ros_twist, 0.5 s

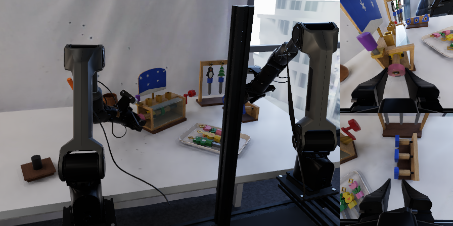R 433 -332 109, 50 16 -85, 15 -98 -10, 27. L 451 121 57, 55 -70 -46, -83 -50 -25, 42. Camera -578 232 528, 90 -20 -40, -22 -98 0

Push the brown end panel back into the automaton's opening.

right_twist: {linear: {x: 0.000, y: 0.000, z: 0.000}, angular: {x: 0.00, y: 0.00, z: 0.00}}
right_gripper: {position: 0.027}
left_twist: {linear: {x: 0.000, y: 0.000, z: -0.001}, angular: {x: 0.01, y: 0.00, z: 0.02}}
left_gripper: {position: 0.053}
